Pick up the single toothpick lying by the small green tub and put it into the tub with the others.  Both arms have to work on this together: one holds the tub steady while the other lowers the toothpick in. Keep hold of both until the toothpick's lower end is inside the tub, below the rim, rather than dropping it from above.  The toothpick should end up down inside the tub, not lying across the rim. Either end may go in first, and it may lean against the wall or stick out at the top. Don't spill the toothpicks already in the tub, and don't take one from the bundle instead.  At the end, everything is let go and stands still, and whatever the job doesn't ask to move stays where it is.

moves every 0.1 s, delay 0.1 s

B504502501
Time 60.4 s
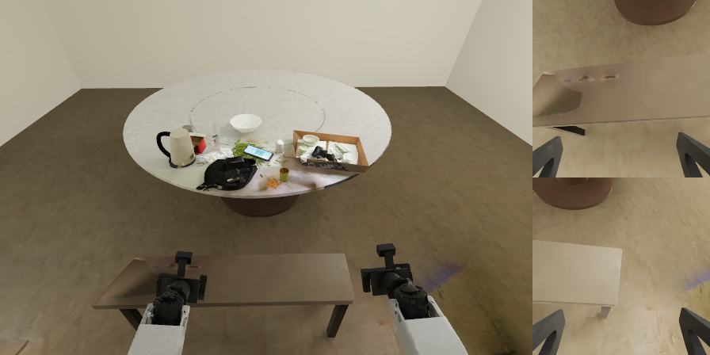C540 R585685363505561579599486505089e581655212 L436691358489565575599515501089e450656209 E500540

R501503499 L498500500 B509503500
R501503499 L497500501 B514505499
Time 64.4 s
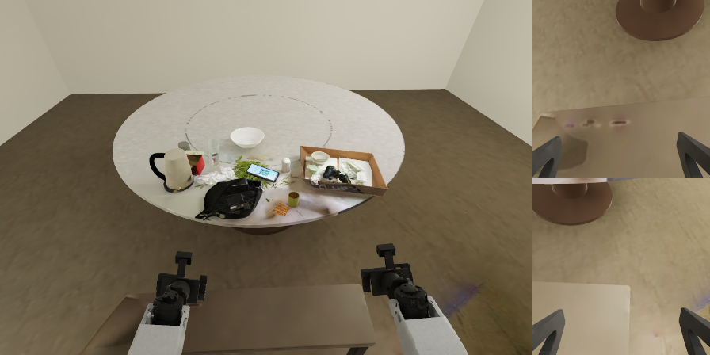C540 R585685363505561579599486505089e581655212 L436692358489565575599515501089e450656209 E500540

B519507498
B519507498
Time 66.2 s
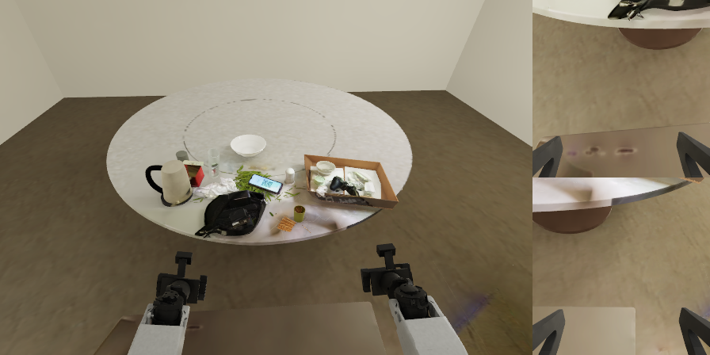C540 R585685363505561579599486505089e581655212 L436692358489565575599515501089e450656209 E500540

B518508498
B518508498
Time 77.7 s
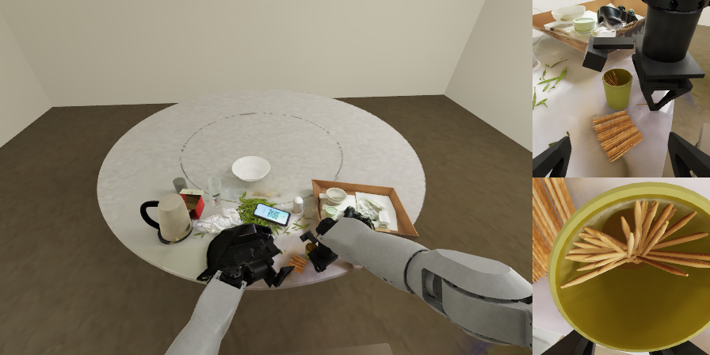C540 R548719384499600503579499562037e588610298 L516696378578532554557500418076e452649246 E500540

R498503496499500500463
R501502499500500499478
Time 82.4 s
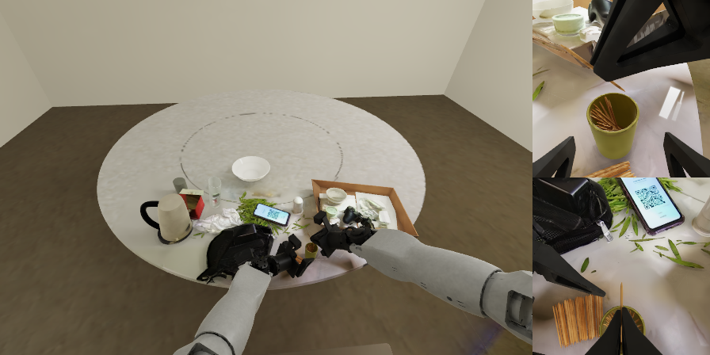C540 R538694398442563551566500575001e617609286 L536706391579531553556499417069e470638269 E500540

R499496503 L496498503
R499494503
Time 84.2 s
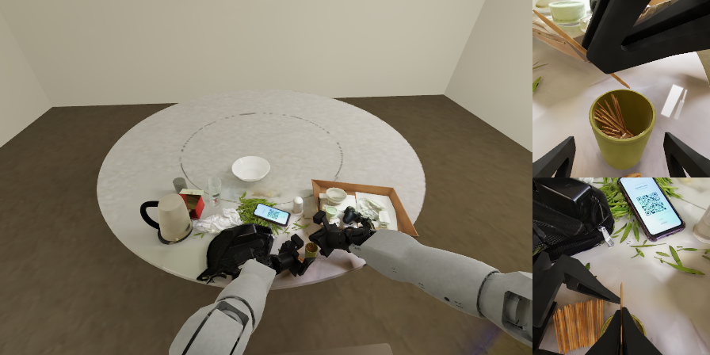C540 R537693398440561552566500576001e617610286 L538710396578531554557500418069e482624284 E500540

R503502501 L508504504
R503501502 L507504503
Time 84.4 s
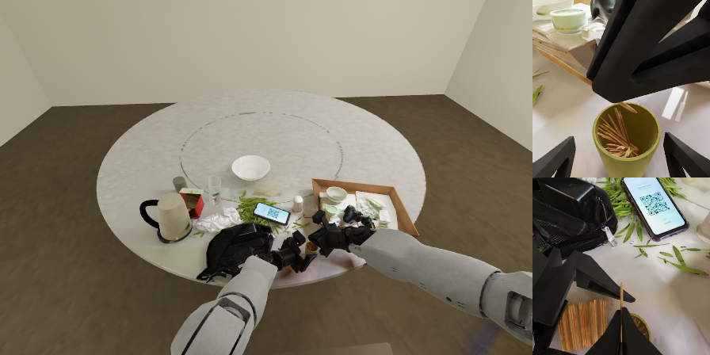C540 R537692398440561551565500576001e618609286 L540707397579531554556500417069e482623285 E500540

L505503502
R498498501 L504500501e498507497
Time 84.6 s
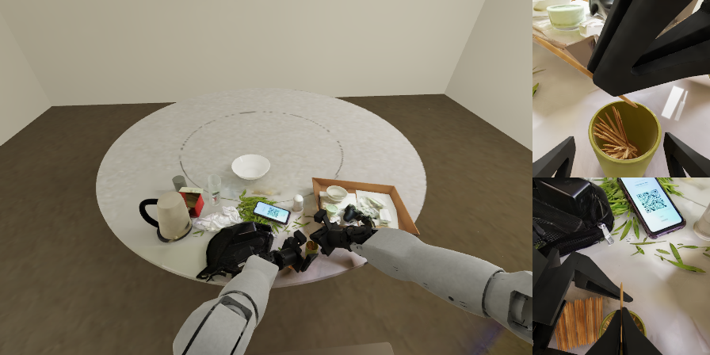C540 R538692398441562552566500575001e618609286 L540708397578532553556500417069e483622285 E500540

R499498500 L503498502e495508495
hold
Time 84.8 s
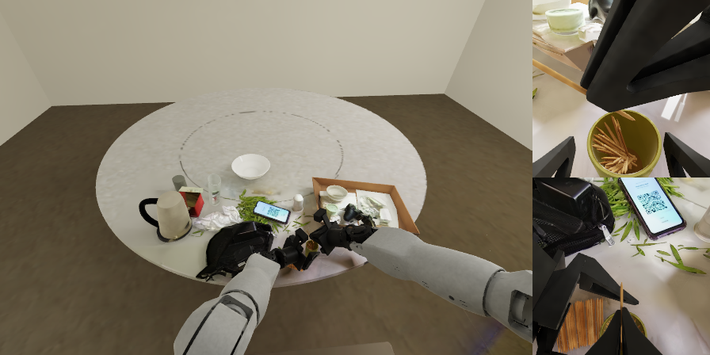C540 R537691398440561552565500576001e618608286 L543705399579530554556500417069e483622285 E500540

L497506497
L497503500
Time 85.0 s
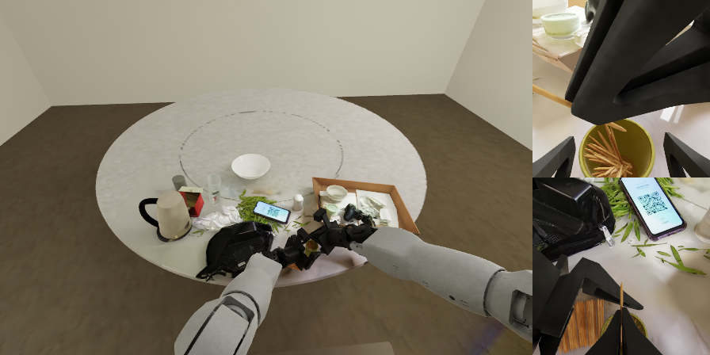C540 R537691398440561552565500576001e619608286 L543705398579530553556500417069e483622285 E500540

L500502499e500500500
L501502499
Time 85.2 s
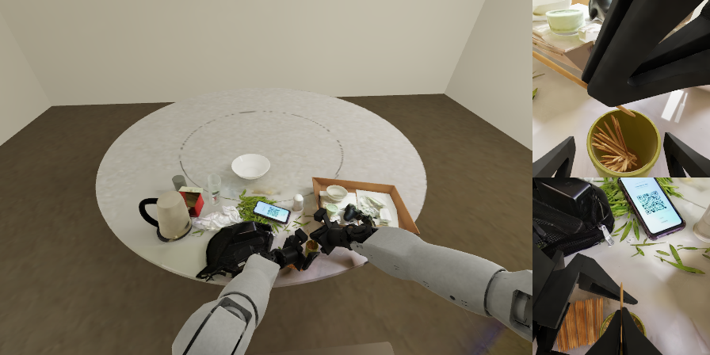C540 R537690398440561552566500576001e619608286 L541707398579531554556499417069e482623284 E500540

L502497502
hold
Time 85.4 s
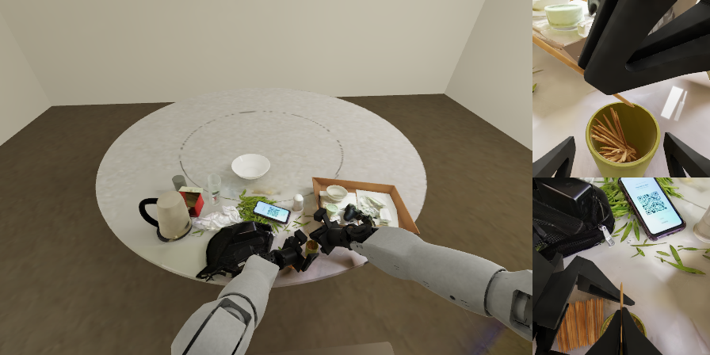C540 R537690398440561552565500576001e619608286 L541707398579531553556500417069e482623284 E500540

hold
hold
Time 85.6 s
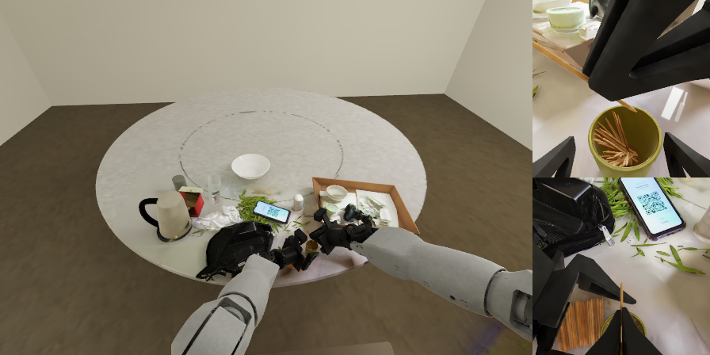C540 R537690398440561552565500576001e619608286 L541706398579531553556500417069e482623284 E500540

L501502499
hold
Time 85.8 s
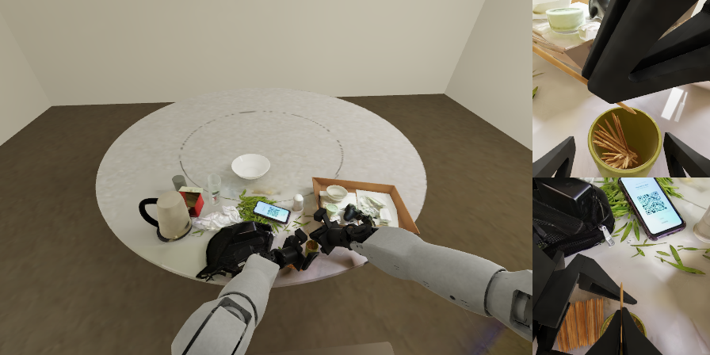C540 R537690398440561552565500576001e619608286 L541706398579531553556500417069e482623284 E500540

hold
hold
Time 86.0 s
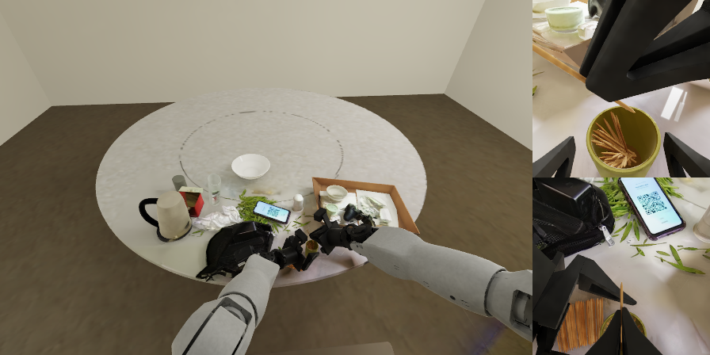C540 R537690398440561552565500576001e619608286 L541706398579531553556500417069e482623284 E500540

hold
R500502501 L501501499500500501495e494509493
R499503501 L501502498500500501495e492513491
R499504502 L502502496500500500495
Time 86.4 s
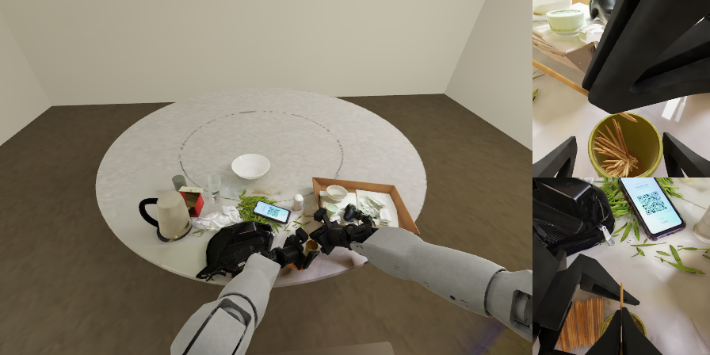C540 R537690398440561552565500576001e619608286 L543705399579531554556500417065e482624283 E500540

R499505502 L498507496499500500495
R499506501 L495507498500500500495e501499502
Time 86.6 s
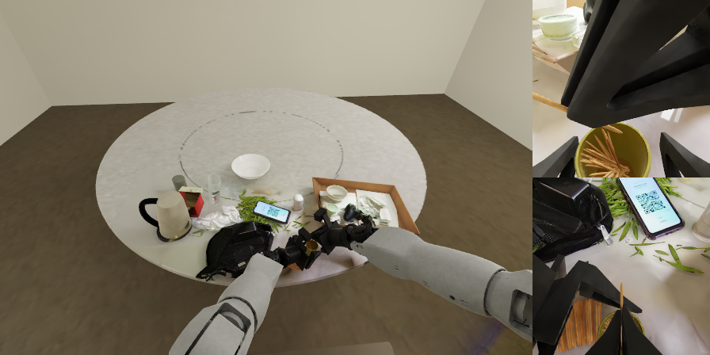C540 R538691399441562552566500575001e618608286 L544705397579531553556500417062e481625282 E500540

R497506500 L497504500500500500495
R497506500 L498499503501500501495
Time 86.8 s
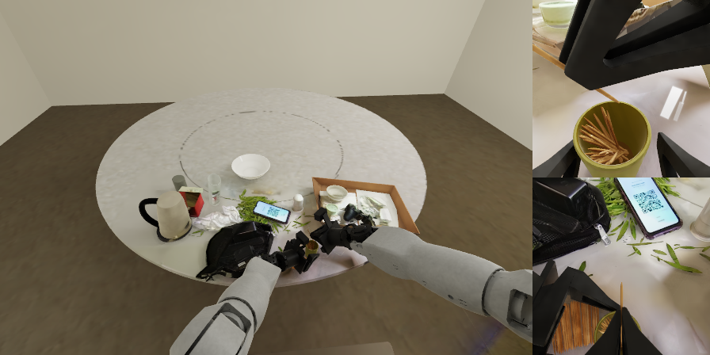C540 R538691399441562552566499575001e618609286 L542708396578532553557499418058e481625282 E500540

R498506500499499501500 L499497503501500500495
R498508500 L501502499500500500495
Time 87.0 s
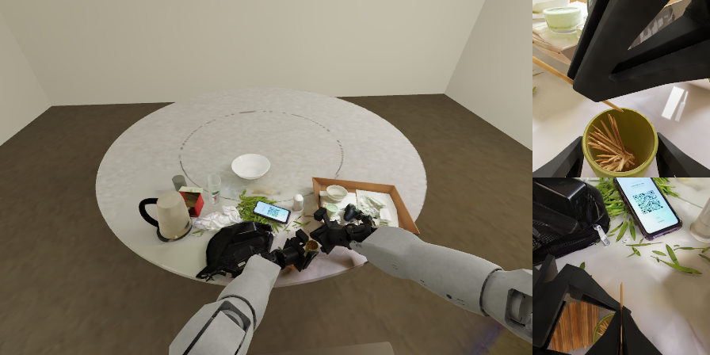C540 R538691400441561552566500575001e617609286 L542705398579531554556500417054e481625283 E500540

R498509500 L499507497499500500495
R498511498 L499505498499500500495
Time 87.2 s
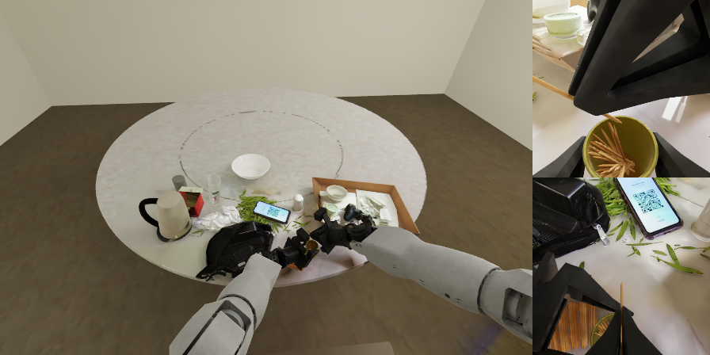C540 R538692400441561552566500575001e616609287 L542706398578531554556500417050e481625283 E500540

R498513497 L500502500500500500495
R499515496 L502497502501500499495e507493505
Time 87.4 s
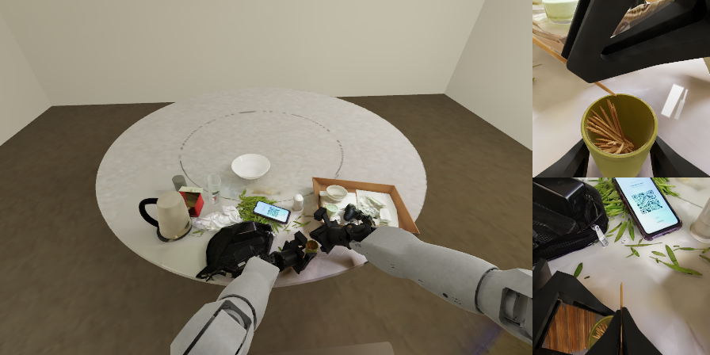C540 R538693401440561552566500575001e616609287 L541708397578532554557500418046e481624283 E500540

R499511496 L502499501500500500495
R499509496 L502503499500500500495
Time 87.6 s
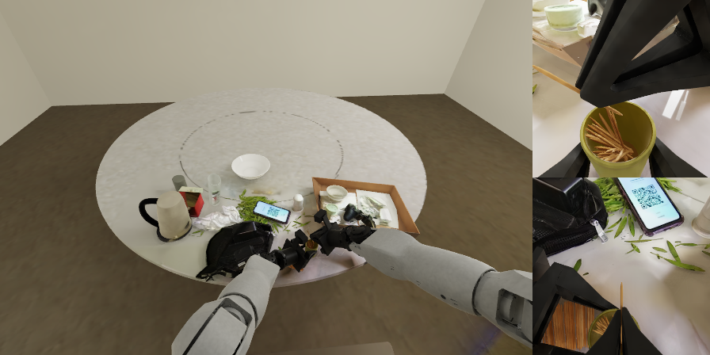C540 R538695400441561552566500575001e615610287 L541706398578531554557501418043e482623284 E500540

R500509496 L502506496500500500495e507493505
R500511496 L499506498499500500495
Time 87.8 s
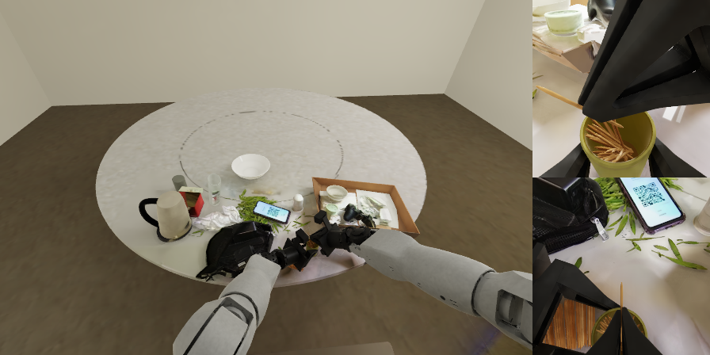C540 R539696400440561552566500575001e615611286 L542707398578530554557500418043e483623284 E500540

R500512495 L501501501499501500509
R499509495 L500501501
